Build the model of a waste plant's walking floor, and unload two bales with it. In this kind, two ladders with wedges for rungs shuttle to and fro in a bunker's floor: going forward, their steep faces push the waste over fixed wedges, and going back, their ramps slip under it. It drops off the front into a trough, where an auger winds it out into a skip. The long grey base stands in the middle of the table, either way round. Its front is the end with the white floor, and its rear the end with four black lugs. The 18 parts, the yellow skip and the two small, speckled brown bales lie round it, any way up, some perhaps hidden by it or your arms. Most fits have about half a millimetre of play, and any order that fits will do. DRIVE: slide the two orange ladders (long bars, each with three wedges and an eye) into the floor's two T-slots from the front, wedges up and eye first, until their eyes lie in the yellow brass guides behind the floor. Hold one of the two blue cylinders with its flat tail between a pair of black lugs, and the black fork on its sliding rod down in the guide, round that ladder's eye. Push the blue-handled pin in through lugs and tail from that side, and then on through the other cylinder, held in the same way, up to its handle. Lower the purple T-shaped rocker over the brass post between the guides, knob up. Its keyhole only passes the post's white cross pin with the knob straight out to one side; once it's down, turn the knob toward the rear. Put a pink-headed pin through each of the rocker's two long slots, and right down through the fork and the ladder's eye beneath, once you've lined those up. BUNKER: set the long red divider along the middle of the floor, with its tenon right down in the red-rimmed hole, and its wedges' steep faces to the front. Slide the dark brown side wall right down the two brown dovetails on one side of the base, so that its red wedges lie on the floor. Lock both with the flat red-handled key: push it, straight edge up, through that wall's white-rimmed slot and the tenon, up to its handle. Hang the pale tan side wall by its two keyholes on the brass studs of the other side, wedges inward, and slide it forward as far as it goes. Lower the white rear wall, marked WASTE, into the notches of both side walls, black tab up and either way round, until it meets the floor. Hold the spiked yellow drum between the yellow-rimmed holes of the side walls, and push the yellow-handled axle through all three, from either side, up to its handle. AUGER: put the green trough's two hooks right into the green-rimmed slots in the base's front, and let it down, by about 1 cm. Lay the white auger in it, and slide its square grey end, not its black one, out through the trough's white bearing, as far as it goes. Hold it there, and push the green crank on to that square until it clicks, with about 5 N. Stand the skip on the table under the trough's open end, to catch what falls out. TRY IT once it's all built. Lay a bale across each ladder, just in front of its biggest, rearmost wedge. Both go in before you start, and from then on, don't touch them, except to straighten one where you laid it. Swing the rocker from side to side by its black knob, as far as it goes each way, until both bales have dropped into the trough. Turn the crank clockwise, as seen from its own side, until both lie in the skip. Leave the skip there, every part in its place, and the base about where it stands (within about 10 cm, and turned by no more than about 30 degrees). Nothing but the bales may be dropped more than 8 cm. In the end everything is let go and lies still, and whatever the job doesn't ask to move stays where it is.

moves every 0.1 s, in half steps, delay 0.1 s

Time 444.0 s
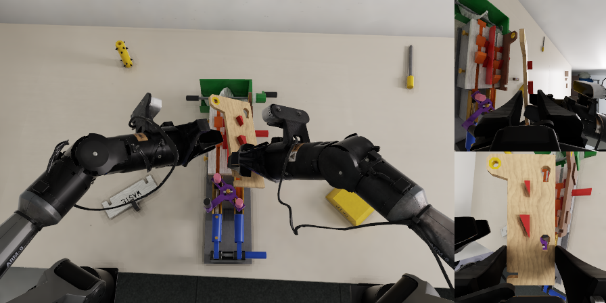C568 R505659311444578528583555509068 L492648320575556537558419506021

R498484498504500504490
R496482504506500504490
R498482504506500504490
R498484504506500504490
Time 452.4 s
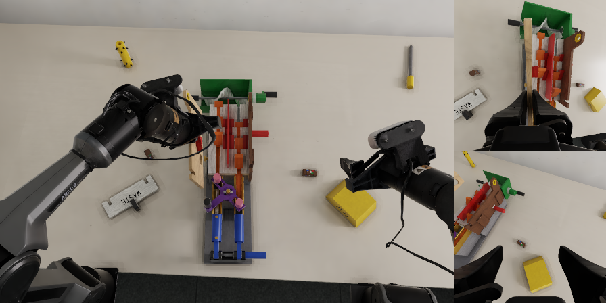C568 R562659316475574562593501537080 L478668331521594525597477504007

R506508496 L474556533505502528494
R502508496 L486556531505504526494
R502510496 L495554524505506520494
R502510494 L503550520505508518494
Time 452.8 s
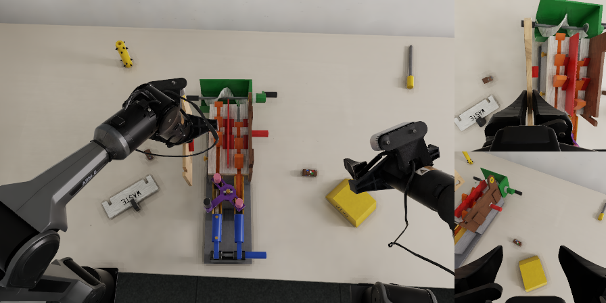C568 R563659316476574563593498537080 L474678335507597525600492503007

R500508496 L505542518505506514494
R500506496 L505530514505506510494
L511518509504504506494
L516510507
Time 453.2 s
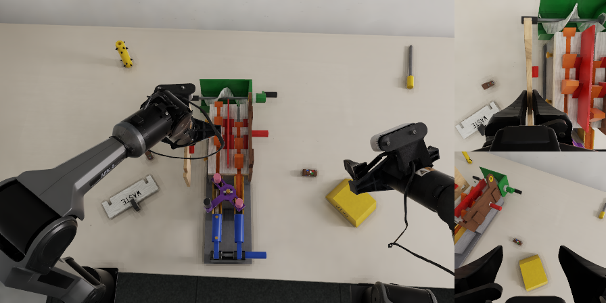C568 R563660315476574563593499537080 L474684337501597524600500500007

L520506507
L524502509
L527498511
L527496513506502500494
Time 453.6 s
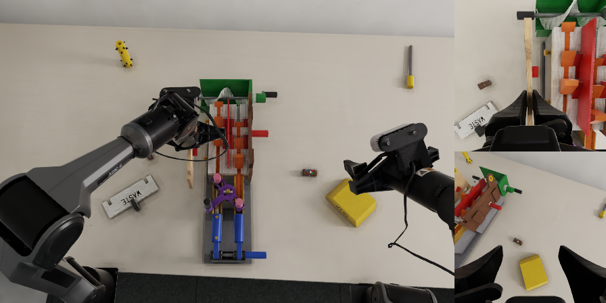C568 R563660315476574562593499537080 L476686336499597524600501499007

L521496511
L513496509
L506496508
L507496510
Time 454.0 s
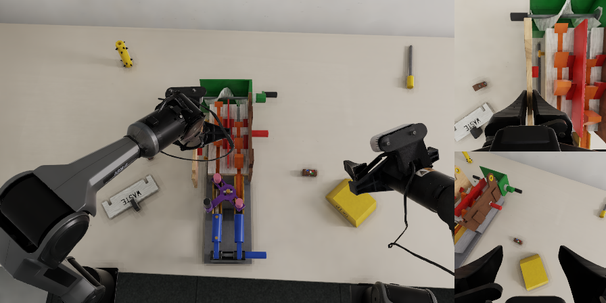C568 R563660315476574562593499537080 L478686337500597524600501499007

L507496510
L506496508
L504496506
L504496506
L502498504
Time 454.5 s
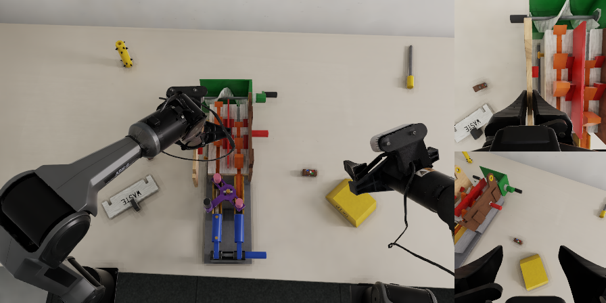C568 R563660315476574562593499537080 L479686337499597525600501498007

L502498504
hold
hold
hold
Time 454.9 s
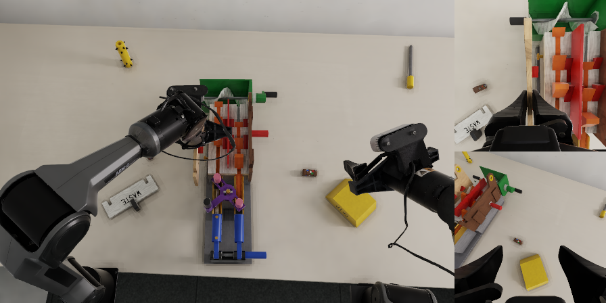C568 R563660315476574562593499537080 L479686338499597526600501498007

L504502500
L510502499
L512502497
L514502497
L508502498
L504500500
